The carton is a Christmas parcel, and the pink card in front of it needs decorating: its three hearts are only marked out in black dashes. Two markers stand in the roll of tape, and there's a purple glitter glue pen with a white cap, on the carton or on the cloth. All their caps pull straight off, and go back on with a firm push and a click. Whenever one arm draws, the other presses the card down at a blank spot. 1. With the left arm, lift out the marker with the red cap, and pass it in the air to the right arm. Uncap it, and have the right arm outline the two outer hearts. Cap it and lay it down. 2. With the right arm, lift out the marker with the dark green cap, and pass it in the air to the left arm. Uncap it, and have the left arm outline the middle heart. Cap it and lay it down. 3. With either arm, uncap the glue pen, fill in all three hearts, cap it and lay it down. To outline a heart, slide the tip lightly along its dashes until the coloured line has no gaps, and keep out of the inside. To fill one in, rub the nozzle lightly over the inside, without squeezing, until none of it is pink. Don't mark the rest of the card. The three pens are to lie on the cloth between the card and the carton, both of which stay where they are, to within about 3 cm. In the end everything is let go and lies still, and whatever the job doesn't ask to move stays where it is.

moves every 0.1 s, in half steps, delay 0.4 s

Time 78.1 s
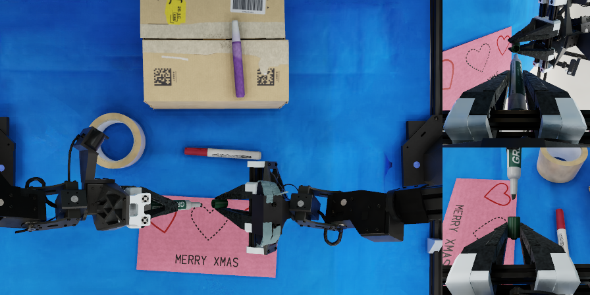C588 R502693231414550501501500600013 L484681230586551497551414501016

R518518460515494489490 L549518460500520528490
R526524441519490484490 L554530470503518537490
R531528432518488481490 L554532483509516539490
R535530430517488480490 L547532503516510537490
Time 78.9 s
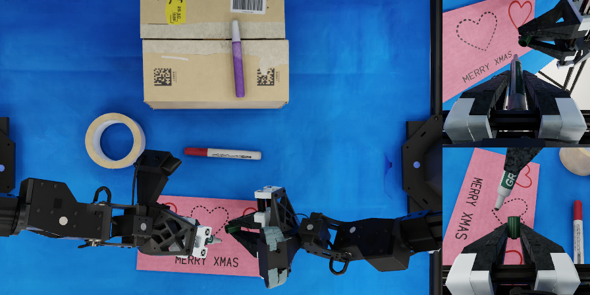C588 R509698219420560502490482598013 L497688216561577479577437491016

R522524464506492490490 L519510524511496515490
R517526470505492491490 L514514520508498509490
R512528479504494493490 L511514515506498505490
R509524484502496494490 L508512512505498504490
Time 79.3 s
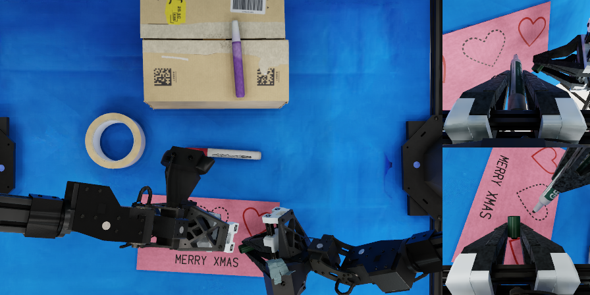C588 R515703210426567502480476595013 L502694220546587486586452485016

R506524487 L505500507
R501522490 L506492502
R498522496 L504486501
R500516497 L503486500
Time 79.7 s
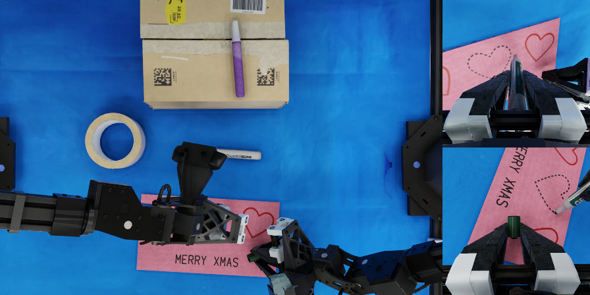C588 R519707206430571501474474593013 L504699223540591491590459484016

R501514498 L503484500
R506516500 L503484500
R507520501 L503488500
R509520502 L503486500
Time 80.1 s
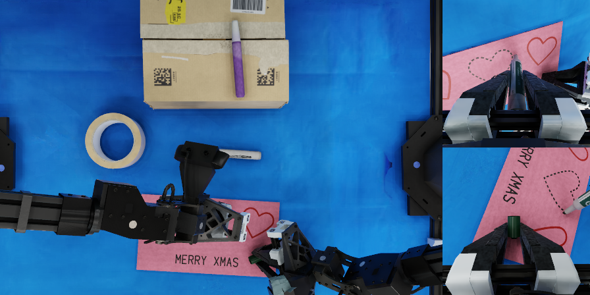C588 R519710204430572500473474593013 L504700224539592492590460484016

R510520503 L503488500
R512518505 L501488498
R510518503 L503492500
R512518505
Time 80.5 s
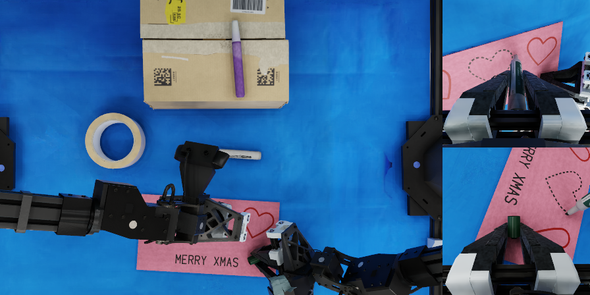C588 R519711204429571500474474593013 L504700224539592492590460484016

R512518505
R512518505
R510516503
R510516503
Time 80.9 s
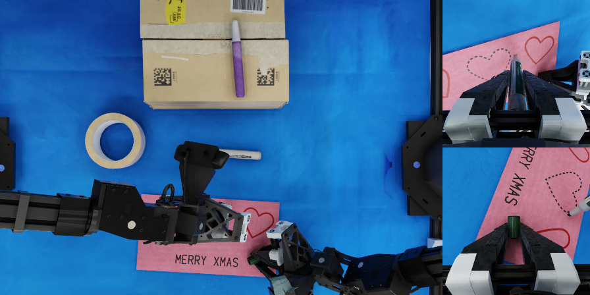C588 R519711204429570499474474593013 L505699224540591492590460484016

R510516503
R510516503
R510516503
R510516503
R510516503
R510516503
R510516503
R510516503
R510516503
R510516503
R510516503 L496510502
R510516503 L495520503
R510516503 L489526501
R510516503 L482532503
R510516503 L478526495
R510516503 L476522488502504504490
R510516503 L478516476502506504490
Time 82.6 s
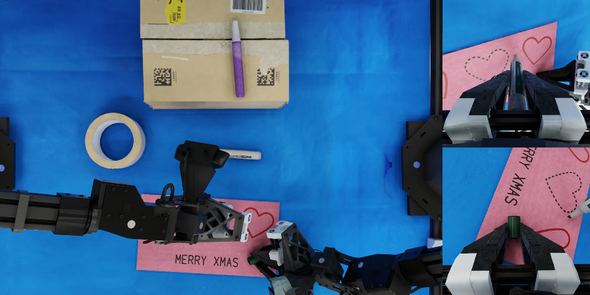C588 R519711204429570500474474593013 L505699224541591492590458485016

R510516503 L479514466502510504490
R510516503 L475514461502510504490
R510516503 L474514460502510504490
R510516503 L467514462502512504490
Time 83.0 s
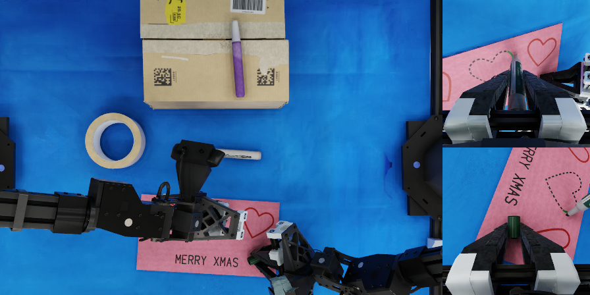C588 R519711204429570500474474593013 L504701224541591492589458485016

R510516503 L463512463500512503490
R510516503 L460514467500510503490
R510516503 L460514467502512504490
R510516503 L462512468502510504490
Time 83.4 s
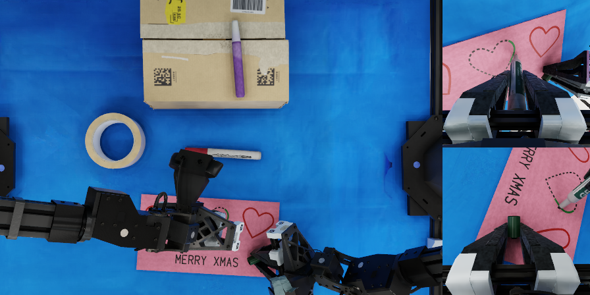C588 R519711204429570500474474593013 L502701220541591491589458481016

R510516503 L465514470502510504490
R510516503 L466512479502508504490
R510516503 L469514487502506504490
R510516503 L470514501
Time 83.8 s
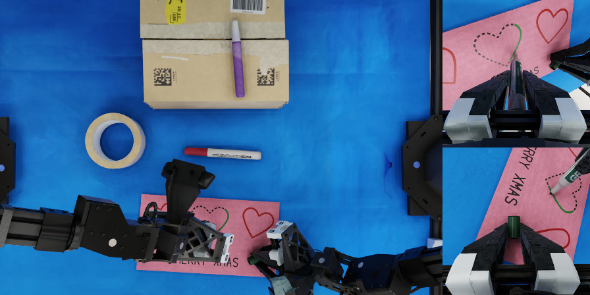C588 R519711204429570500474474593013 L498701215540591489588458478016

R510516503 L473514511502500501490
R510516503 L470516520502498501490
R510516503 L472516526502496504490
R510516503 L473514532502494504490
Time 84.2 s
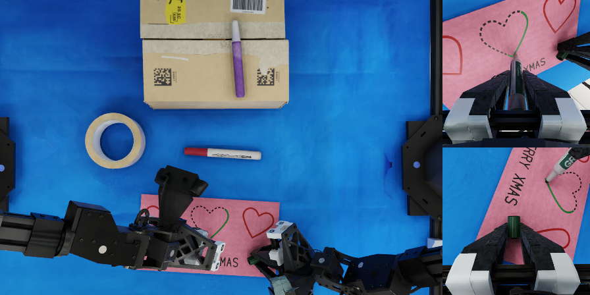C588 R519711204429570500474474593013 L494701213540591488588459476016

R510516503 L470514535502494504490
R510516503 L469516534502496504490
R510516503 L469514531502496504490
R510516503 L471514531502494504490
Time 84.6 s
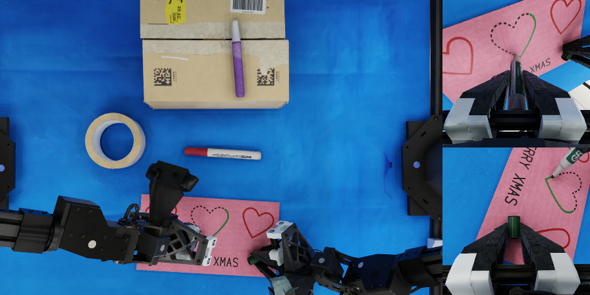C588 R519711204429570500474474593013 L491701216540591488588458477016

R510516503 L471514528500494503490
R510516503 L476514529
R510516503 L478516529502496504490
R510516503 L485518524502494504490
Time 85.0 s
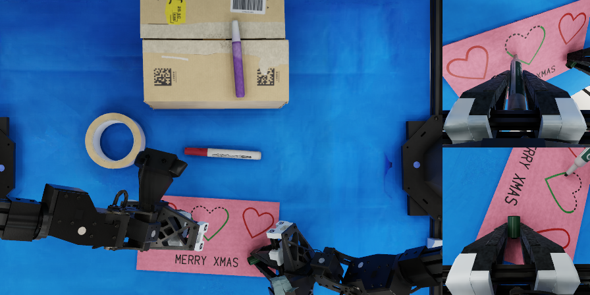C588 R519711204429570500474474593013 L487701221540591490589458480016

R510516503 L489518522502494504490
R510516503 L494496510
R510516503 L496474499502502504490
R510516503 L526472485
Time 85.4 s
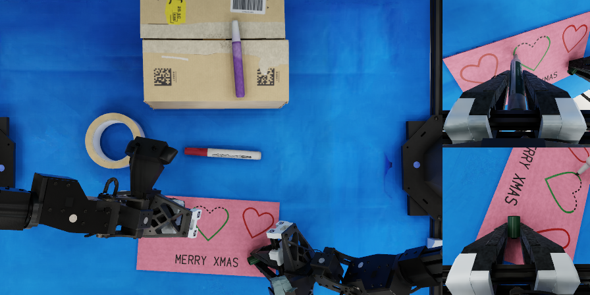C588 R519711204429570500474474593013 L485701226541591491589458483016

R510516503 L552480479
R510516503 L549496479
R510516503 L542512478502504504490
R510516503 L539518478502506504490
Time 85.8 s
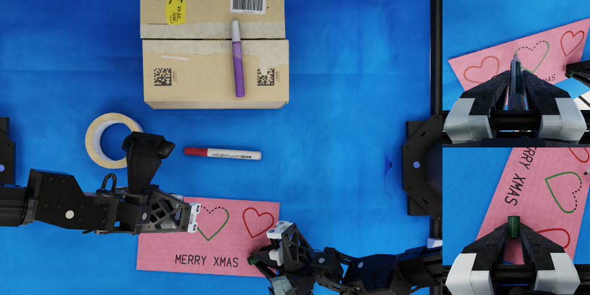C588 R519711204429570500474474593013 L486697227541591492590459485016

R510516503 L536520478502506504490
R510516503 L530522480502504504490
R510516503 L521522481502504504490
R510516503 L517522483502504504490
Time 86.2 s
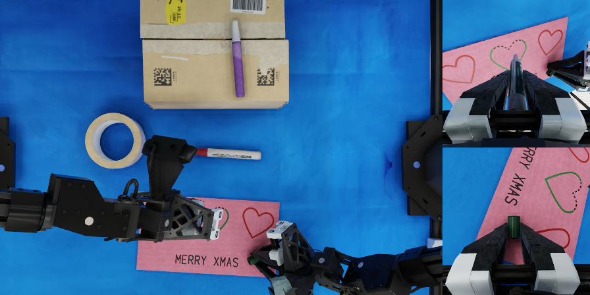C588 R519711204429570500474474593013 L495694226542591492589458485016

R510516503 L514522483
R510516503 L513524485
R510516503 L510522485
R510516503 L512522486
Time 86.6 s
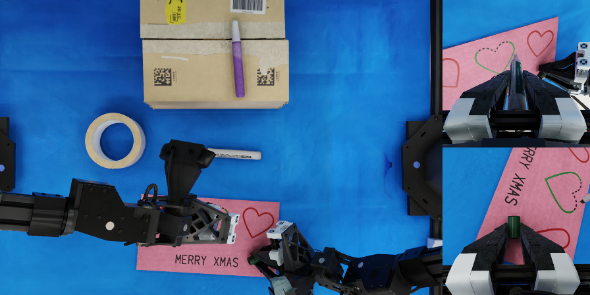C588 R519711204429570500474474593013 L501694224542591492589458484016

R510516503 L509522486
R510516503 L503520487
R510516503 L498518487
R510516503 L496518489
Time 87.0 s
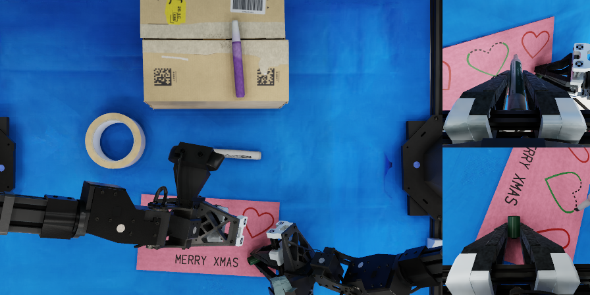C588 R519711204429570500474474593013 L504695223542591492589458484016

R510516503 L495520490
R510516503 L496520489
R510516503 L496514492
R510516503 L497506495
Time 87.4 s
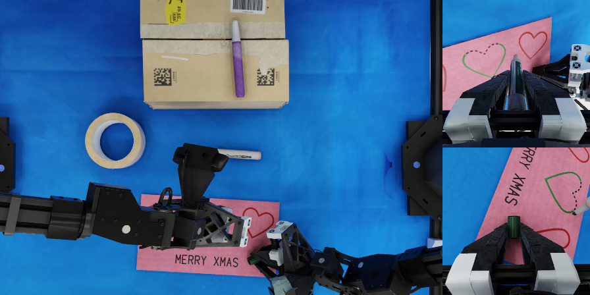C588 R519711204429570500474474593013 L505695223541591492589458484016

R510516503
R510516503
R510516503
R510516503
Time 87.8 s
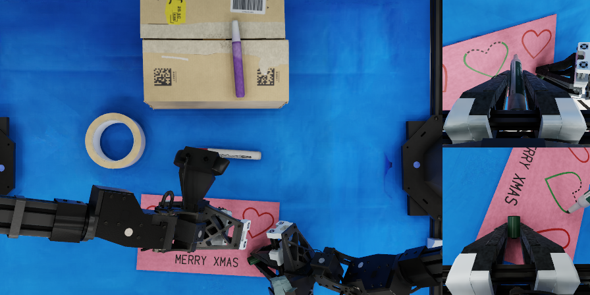C588 R519711204429570500474474593013 L505697222540591492590459483016

R510516503
R510516503
R510516503 L497514500
R510516503 L493528502
R510516503 L489532504
R510516503 L485530508
R510516503 L485518518500498503490
R510516503 L484512526500494503490
R510516503 L487508534500494503490
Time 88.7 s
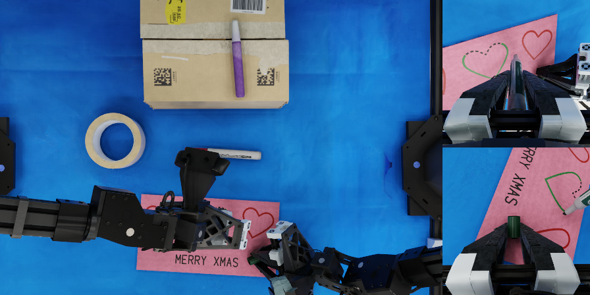C588 R519711204429570500474474593013 L505699221541591492589459483016

R510516503 L491506545500490503490
R510516503 L486506548500490503490
R510516503 L477506549500490503490
R510516503 L468506535502494504490
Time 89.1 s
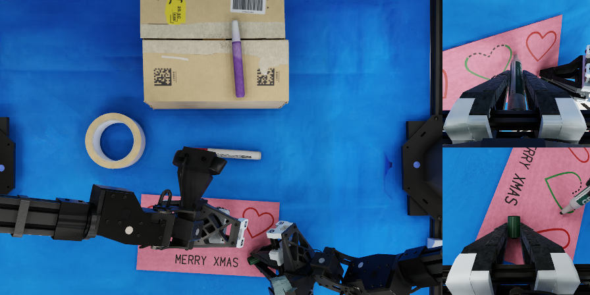C588 R519711204429570500474474593013 L504701222542591492589458483016

R510516503 L461504525
R510516503 L456506512502500504490
R510516503 L453508500500502503490
R510516503 L458506491500504503490
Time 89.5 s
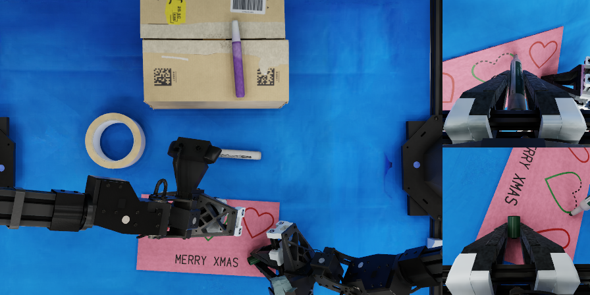C588 R519711204429570500474474593013 L503701226542591493590458487016

R510516503 L460506485499506504490
R510516503 L469508487499504504490
R510516503 L478506492
R510516503 L480508502
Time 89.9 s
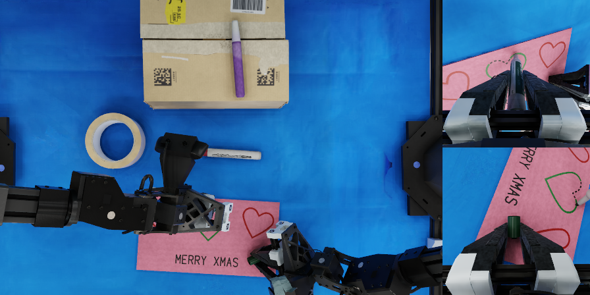C588 R519711204429570500474474593013 L498701228542591493590458486016

R510516503 L481508507502500504490
R510516503 L477508515502498504490
R510516503 L474506522500496503490
R510516503 L468506523
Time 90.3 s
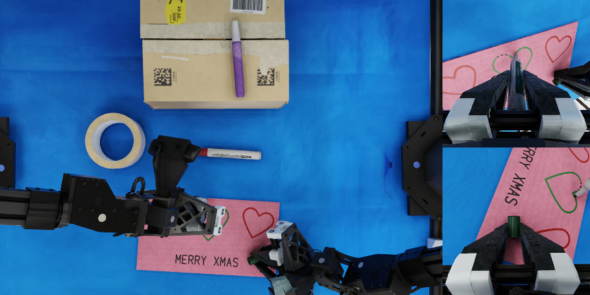C588 R519711204429570500474474593013 L495701226541591492590458485016

R510516503 L465506523
R510516503 L462506515
R510516503 L458506506502500504490
R510516503 L460506495502504504490
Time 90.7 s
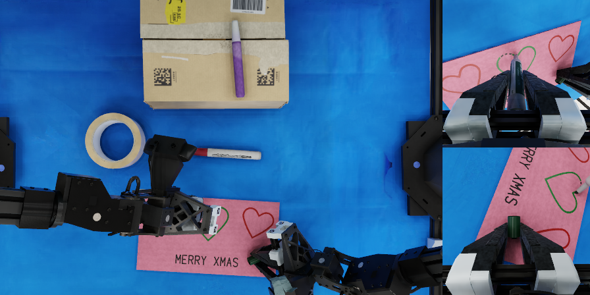C588 R519711204429570500474474593013 L493701227541591492590458485016

R510516503 L462506486500506503490
R510516503 L468510476500508503490
R510516503 L475510471500510503490
R510516503 L486492483500506503490
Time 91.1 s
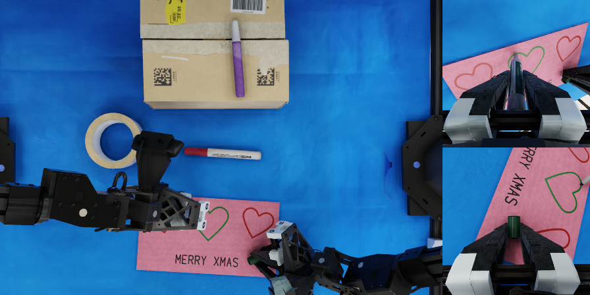C588 R519711204429570500474474593013 L488701228541591493590458486016

R510516503 L494476495
R510516503 L497474495
R510516503 L502476488500504500490
R510516503 L500484484
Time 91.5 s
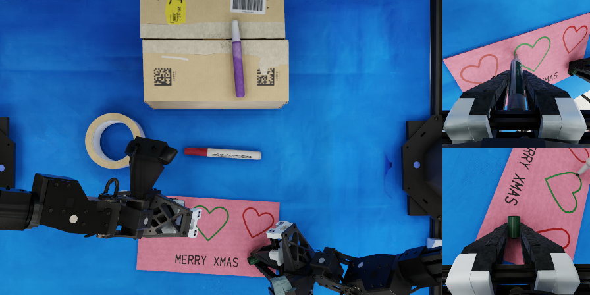C588 R519711204429570500474474593013 L485701225541591491589458483016

R510516503 L500486482500504497490
R510516503 L500486482500506497490
R510516503 L500486484
R510516503 L502488488
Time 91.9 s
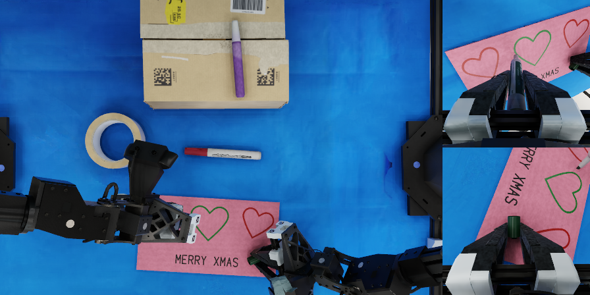C588 R519711204429570500474474593013 L484699223538592491590461481016

R510516503 L501490493
R510516503 L500490497
R510516503 L501490498
R510516503 L501492498
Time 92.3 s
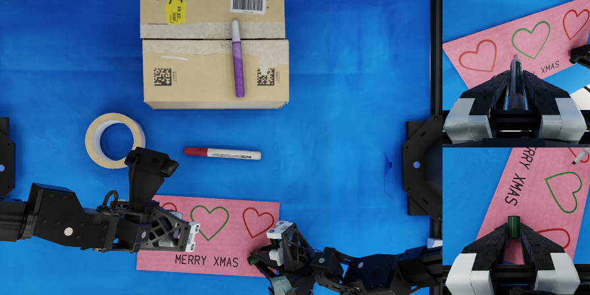C588 R519711204429570500474474593013 L484698221538592490589460479016

R510516503 L501492498
R510516503 L500494500
R510516503
R510516503
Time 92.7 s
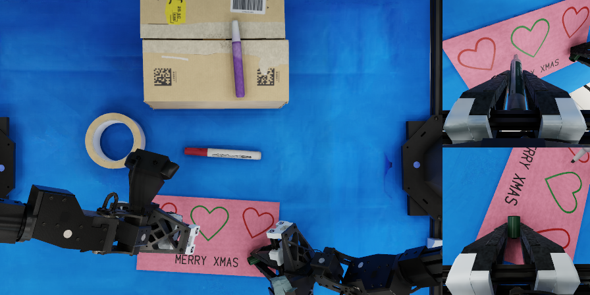C588 R519711204429570500474474593013 L484697220538592490589460478016

R510516503
R510516503
R510516503
R510516503
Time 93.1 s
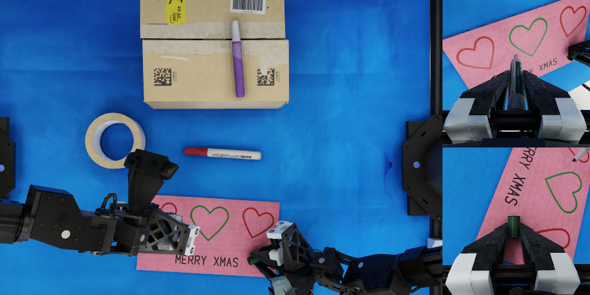C588 R519711204429570500474474593013 L484696220539591490589460478016

R510516503
R510516503
R509514505 L501492498
R509510502 L500484497498500499490
R506500502 L500474487492502494490
R506490502501500498490 L501466480489504488490
R498476506499502502490 L502466473484504479490
R489460509496504505490 L497470469479502472490
R475450523492508509490 L499472476479498466490
R463446537488512514490 L500474484481494463490
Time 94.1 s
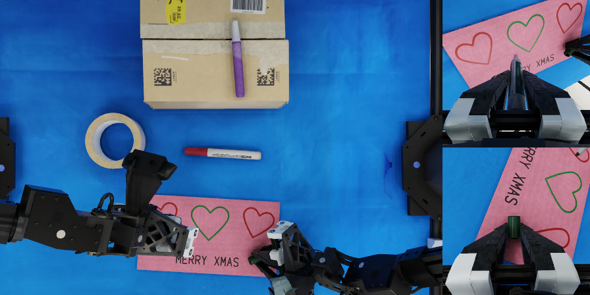C588 R519711204429571500473473593013 L484693219541590487588457479016

R452450554485516518490 L499474504487486460490
R446456564482520521490 L495476519491482461490
R462470549490514515490 L495486519495488475490
R465472551490512515490 L490490533501484477490
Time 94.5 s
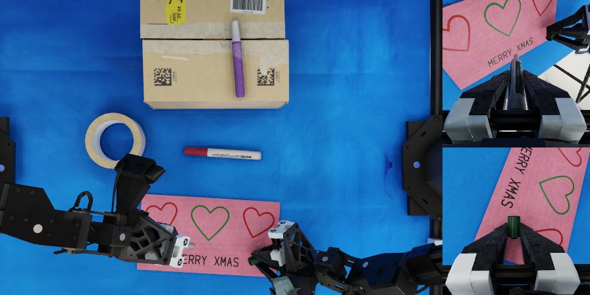C588 R518706205428569500475475594013 L485686214557579477578440485016

R464468556485512518490 L487490549505476475490
R460466569482514519490 L484492565508470475490
R462470570483512517490 L483500564508468481490
R475476552490508512490 L484506550507478488490
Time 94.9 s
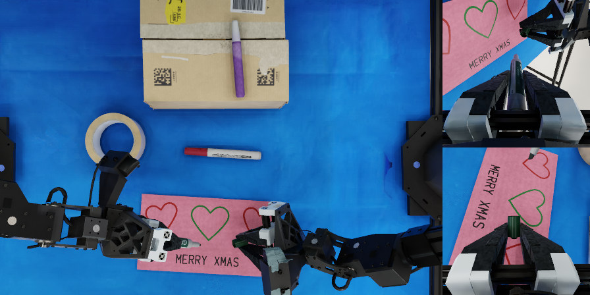C588 R511701214422563501487482597013 L486681216574564479564424494016

R481480541491506511490 L490512533507486495490
R487480534491506508490 L495516525507490498490
R486482535491506508490 L498518521508492499490
R489484535492506506490 L499520517507494501490
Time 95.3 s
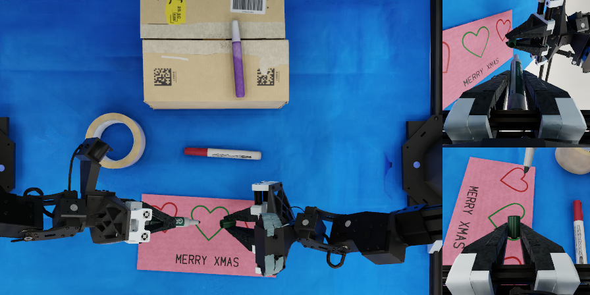C588 R505697224417556501496492600013 L484678226585552493553415500016

R490484528495504506490 L498522514507496504490
R495486519498502506490 L502526510505498504490
R497488513 L506528508505500504490
R498490509 L509528508505500504490
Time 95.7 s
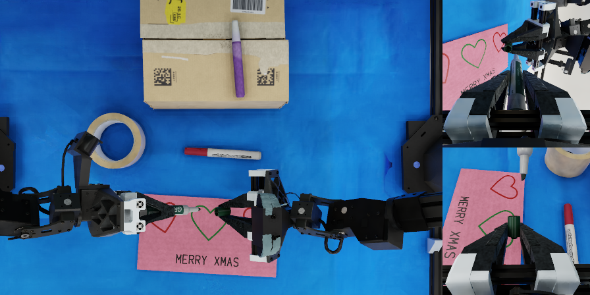C588 R503696228415553501499498600013 L484677230587549500549413502016

R497488510 L514526509506500502490
R497490510 L512520507
R497490510 L508514506
R498492509 L505512507
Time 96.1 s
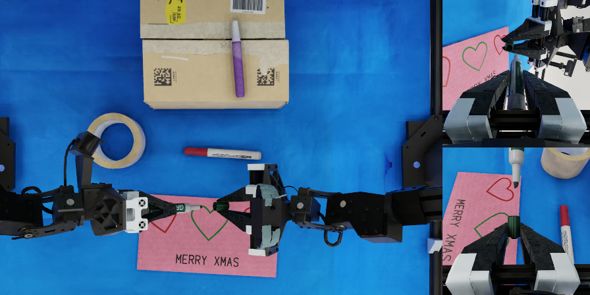C588 R502696230415552500499499600013 L485679230587549501549413502016

R498492506 L505510507
R499496502 L505510507
L502512507
L502508507
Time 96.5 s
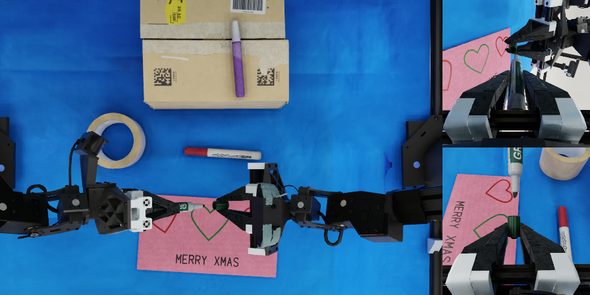C588 R502695231414551500500499600013 L486681230587549501549413501016

L500506503
hold
hold
hold
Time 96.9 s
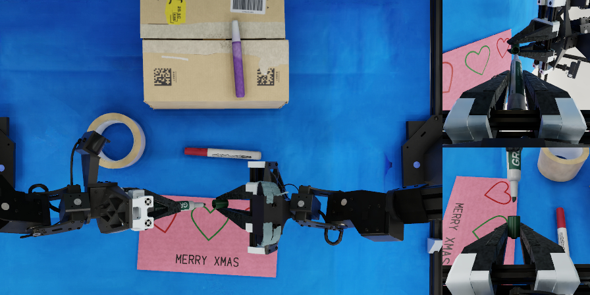C588 R502694231414551501501499600013 L486682231587549501549413500016

hold
L503500500
L504500498
L510504498
L513506498
L510504498
L504500498
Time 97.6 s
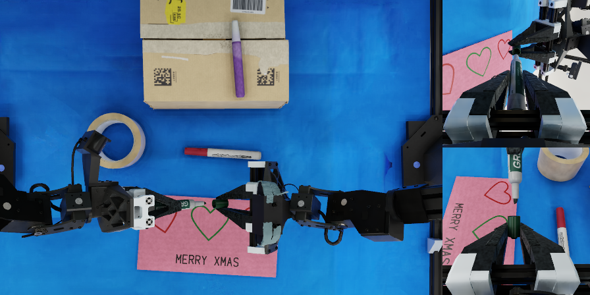C588 R502694231414551501501500600013 L486682231587550502550413500016

hold
hold
hold
L506502500
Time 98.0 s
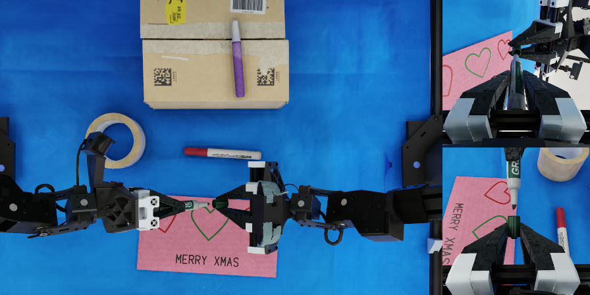C588 R502694231414551501501500600013 L488683231587550502550413500016

L511504499
L513504500
L514506502
L516506500500500497490
L518506500
L517504501
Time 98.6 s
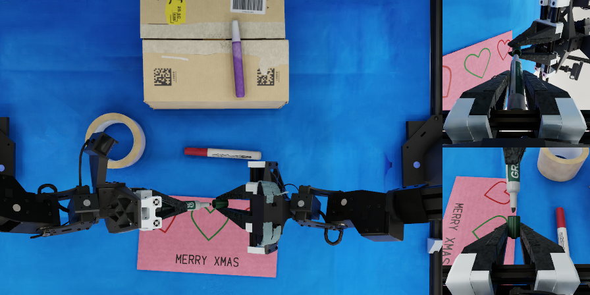C588 R502694231414551501501500600013 L489684231587550502550413500016

L517504501
L516504500
L516506500
L516506500500500497490
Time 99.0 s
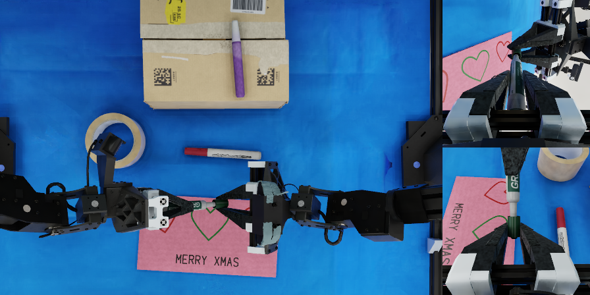C588 R502694231414551501501500600013 L491685231587549502549413500016

L516506500
L511502499
R497496500 L508496499
R496494502 L507494501
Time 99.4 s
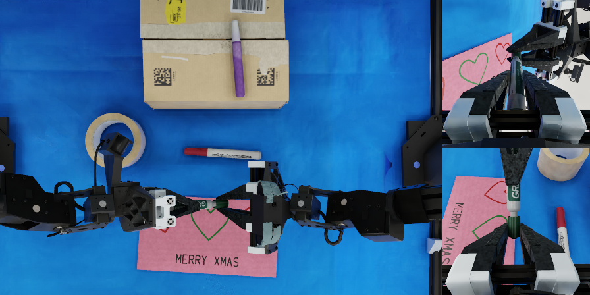C588 R502694231414551501501500600013 L494687231587549502549413500016

R496494502 L506494502
R496494502 L506494502
R496494502 L506494502
R496494502 L506494500
